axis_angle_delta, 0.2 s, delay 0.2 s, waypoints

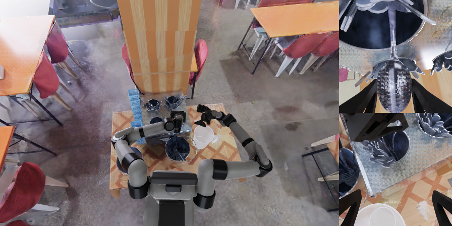R 464 -160 334, 20 69 -70, 97 -23 5, 89. L 502 -12 312, 72 20 -66, -13 98 15, 41. Camera -121 23 1398, 50 0 -87, 4 -100 2

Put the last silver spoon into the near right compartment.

right position: 0.0 0.0 0.0; rotation: 0.00 0.07 1.00 0.4; gripper: 9.0
left position: -0.1 -0.1 -2.1; rotation: 0.19 -0.14 0.97 0.4; gripper: 3.5
